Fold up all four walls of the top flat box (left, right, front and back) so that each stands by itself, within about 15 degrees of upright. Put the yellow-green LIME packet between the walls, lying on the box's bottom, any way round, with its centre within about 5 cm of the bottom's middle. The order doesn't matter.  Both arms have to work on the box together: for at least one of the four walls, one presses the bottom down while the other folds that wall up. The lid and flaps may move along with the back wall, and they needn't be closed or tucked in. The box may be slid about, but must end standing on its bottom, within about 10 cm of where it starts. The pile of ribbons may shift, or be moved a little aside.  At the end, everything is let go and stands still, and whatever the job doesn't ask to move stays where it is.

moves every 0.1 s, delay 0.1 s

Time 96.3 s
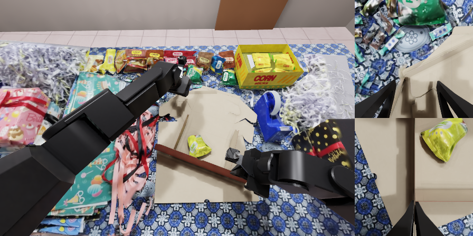C560 R540624274459590514534501594002e628578227 L503634358527592529590486460060e438582287

R501501501 L513516488
R501502501 L516514487
R501502501 L516513486
R501502500 L514513486
R501502500 L512512488
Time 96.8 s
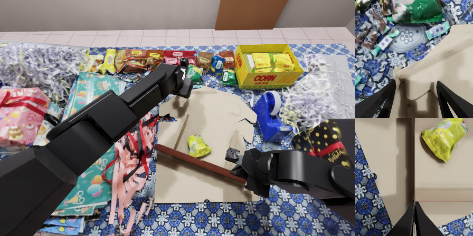C560 R540624274459590514534501594002e628578227 L505636357527592528590486460060e439583287

R501502501 L510511489
L509511489
R501501501 L509511490
R501502500 L509511490
R501502500 L508509491
R501501501 L503505495
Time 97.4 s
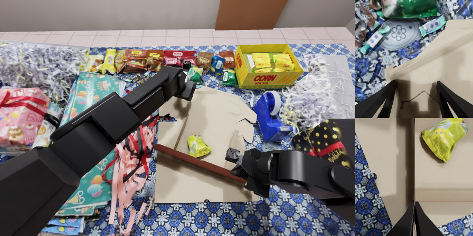C560 R540624274459590514534501594002e628578227 L507638355527592527590485459060e441583286

R501501501 L501503497
R501502501 L501503498
R501502500 L501503498
R501502501 L500503498
R501502501 L501503498
R501501501 L500503498
R501502500 L501502498
L500502498
R501501501 L500502498
R501501501 L501502498
R501501501 L501502497
R501502500 L502501496
R501502500 L503500496
L503499496
R501501501 L503499496
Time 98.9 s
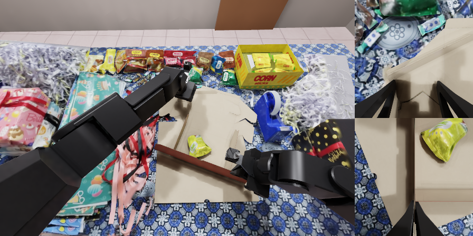C560 R540624274459590514534501594002e628578227 L508638355527593527590486460060e441584286

R501501501 L503499496
R501501501 L503498496
R501501501 L503497496
R501501501 L503497497
L503496498
R501502500 L502495498
R501502500 L503494499
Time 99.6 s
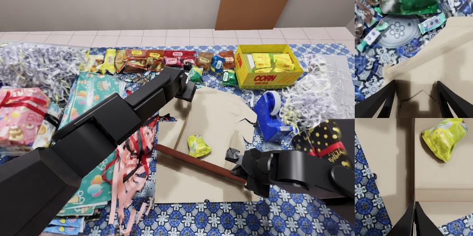C560 R540624274459590514534501594002e628578227 L507638354526593526591486460060e441584286

R501502501 L503492499
L503490500501501498500
R501501501 L504486500501502497500
R501502501 L503484500500502496500
R501502501 L504479501500502495500
